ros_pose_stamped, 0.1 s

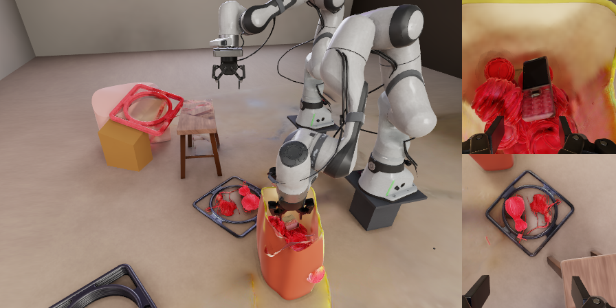R 521 -151 512, 7 25 -97, 97 -26 0, 88. L 442 427 255, -22 -28 -93, -95 28 14, 62. Camera 792 1033 935, -19 -82 -54, -97 23 0
right_pose: {position: {x: 0.5208, y: -0.1515, z: 0.5115}, orientation: {x: -0.786, y: -0.604, z: -0.104, w: 0.081}}
right_gripper: {position: 0.0878}
left_pose: {position: {x: 0.4416, y: 0.4270, z: 0.2547}, orientation: {x: 0.597, y: -0.782, z: 0.045, w: 0.175}}
left_gripper: {position: 0.0624}

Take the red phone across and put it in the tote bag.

right_pose: {position: {x: 0.5207, y: -0.1516, z: 0.5114}, orientation: {x: -0.786, y: -0.604, z: -0.104, w: 0.081}}
right_gripper: {position: 0.0881}
left_pose: {position: {x: 0.4510, y: 0.4487, z: 0.3297}, orientation: {x: 0.601, y: -0.779, z: 0.041, w: 0.174}}
left_gripper: {position: 0.0726}
